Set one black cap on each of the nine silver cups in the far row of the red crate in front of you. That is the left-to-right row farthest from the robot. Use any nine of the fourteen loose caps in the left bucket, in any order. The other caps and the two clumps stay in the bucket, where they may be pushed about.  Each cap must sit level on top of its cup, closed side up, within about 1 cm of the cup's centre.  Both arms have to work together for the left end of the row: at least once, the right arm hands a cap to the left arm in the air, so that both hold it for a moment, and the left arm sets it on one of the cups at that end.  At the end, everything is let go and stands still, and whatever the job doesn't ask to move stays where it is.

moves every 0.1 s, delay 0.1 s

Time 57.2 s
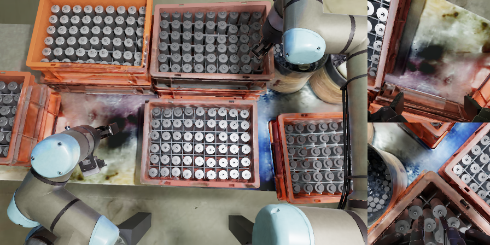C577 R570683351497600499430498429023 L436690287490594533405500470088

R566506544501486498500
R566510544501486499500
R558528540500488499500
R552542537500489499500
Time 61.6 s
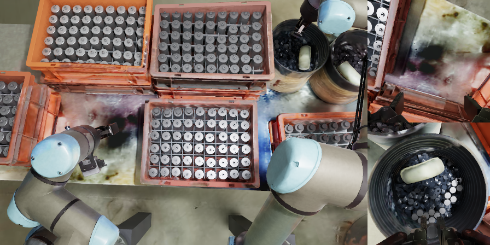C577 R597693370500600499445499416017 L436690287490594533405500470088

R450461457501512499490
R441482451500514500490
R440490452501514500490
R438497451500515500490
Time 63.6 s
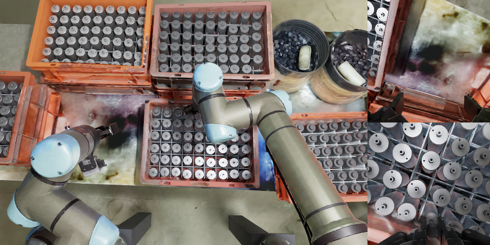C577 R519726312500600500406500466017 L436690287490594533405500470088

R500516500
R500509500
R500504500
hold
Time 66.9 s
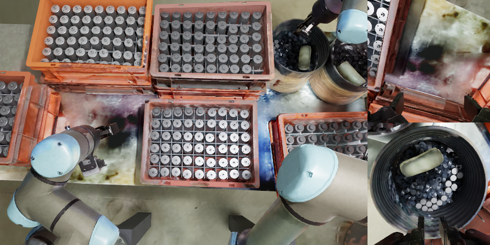C577 R603702376484598512441500419023 L436690287490594533405500470088

R503563509
R498545504
R498533502
R499515501
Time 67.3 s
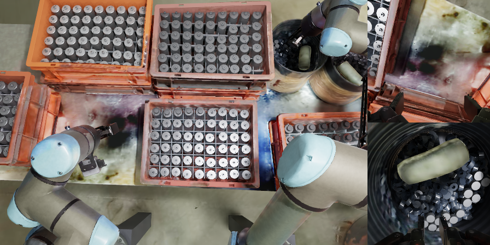C577 R603720378483598512442500419023 L436690287490594533405500470088

R499507500
hold
hold
R499508500
R499515500
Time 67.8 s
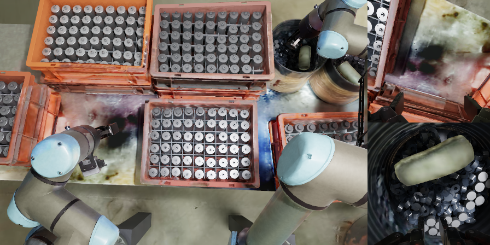C577 R603722378483598512442500419023 L436690287490594533405500470088

R500522500
R500524500
R500521500
R500517500
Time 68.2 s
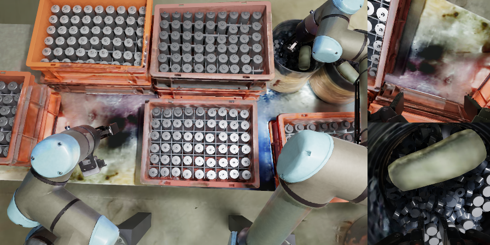C577 R603730378483598512442500419023 L436690287490594533405500470088

R496511502
R493509505
R490505507
R490502508
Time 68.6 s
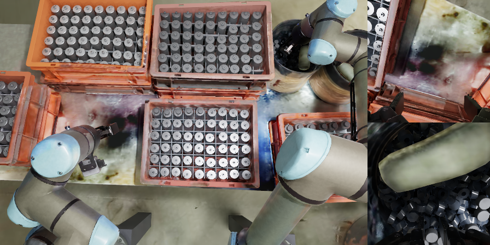C577 R601733380483598512442500419023 L436690287490594533405500470088

R494501505
R497502502
hold
hold
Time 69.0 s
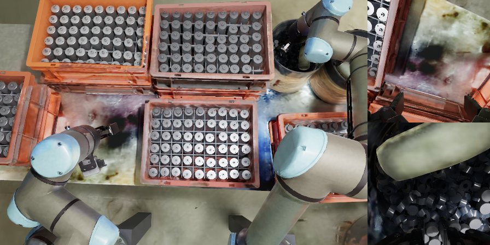C577 R599734381483598512442500419023 L436690287490594533405500470088

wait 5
R500500500499500499477
R500500500499500499477
R500500500500500500478
R500500500500500501484
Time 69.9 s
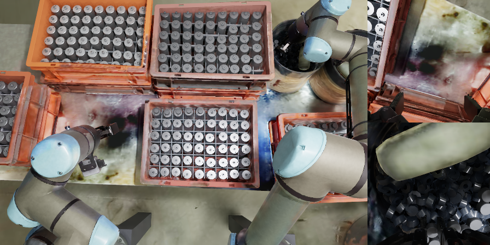C577 R599734381484598511442500419017 L436690287490594533405500470088

R500499500500500500484
R501499499500500500484
R502486499
R502473498
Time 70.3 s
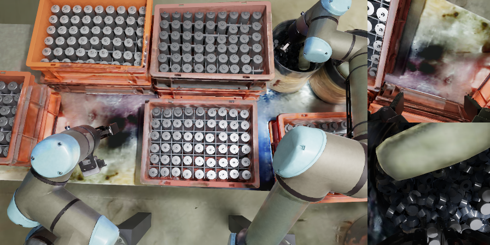C577 R599734381483598512442500419017 L436690287490594533405500470088

R505447496
R506430495
R504417492
R500417490500501500490
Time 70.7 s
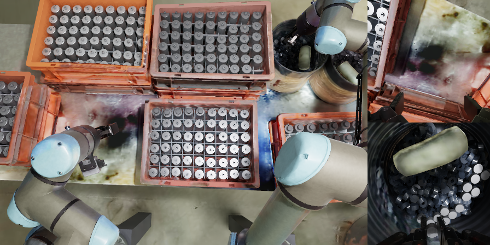C577 R600712379483598511442499419017 L436690287490594533405500470088

R487423477500504500490
R476430467500508500490
R459451453501511500490
R451467448501513500490
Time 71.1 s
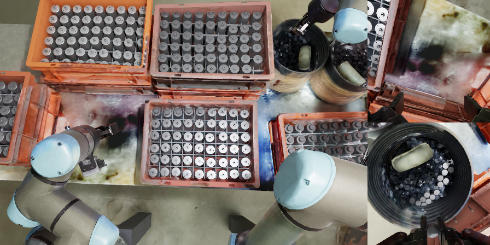C577 R593687368484598512435499424017 L436690287490594533405500470088

R444486443501513499490
R442491444500514499490
R441497443500514500490
R441497443500515500490
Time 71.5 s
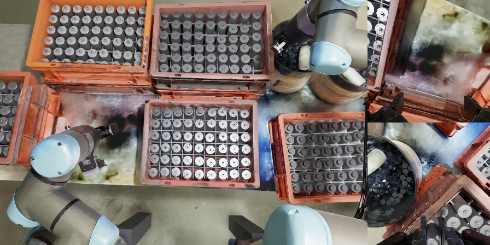C577 R571684348487598515423499437017 L436690287490594533405500470088

R442497443501514500490
R442497443501514500490
R442504444501514500490
R442511445500514500490
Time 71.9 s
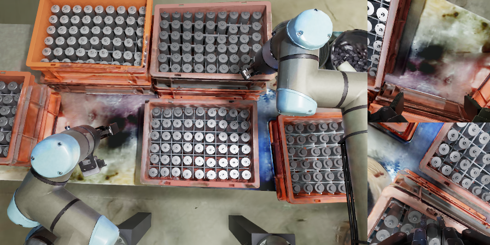C577 R550684327490598518413500452017 L436690287490594533405500470088

R448531452500512500490
R454545459500511500490
R468564474500508500490
R478571485500505500490
